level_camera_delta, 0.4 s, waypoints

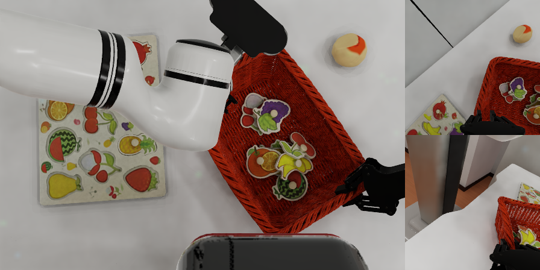R 214 771 34, -72 67 -19, -50 -31 81, 14. L -2 715 195, -2 97 24, 72 19 -67, 20. Camera 851, -2 99 17, 100 2 0

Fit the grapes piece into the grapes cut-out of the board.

R500500500500500500496 L585513475498541509499
